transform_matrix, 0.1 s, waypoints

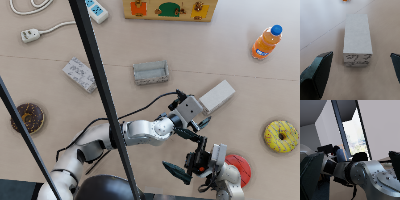R 200 -71 236, 17 88 44, 96 -5 -27, 82. L 353 -129 87, 69 -56 -45, -63 -78 1, 74. Camera 94 -48 917, 28 7 -96, 25 -97 0
right matrix: 0.221 0.961 0.168 0.200 -0.464 -0.048 0.884 -0.071 0.858 -0.273 0.435 0.236; gripper: 0.082
left matrix: 0.355 -0.630 0.690 0.353 -0.279 -0.776 -0.565 -0.129 0.892 0.008 -0.452 0.087; gripper: 0.074

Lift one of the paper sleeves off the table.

right matrix: 0.224 0.960 0.170 0.198 -0.450 -0.053 0.891 -0.071 0.864 -0.277 0.420 0.236
left matrix: 0.330 -0.625 0.707 0.361 -0.270 -0.781 -0.563 -0.135 0.904 -0.005 -0.427 0.093
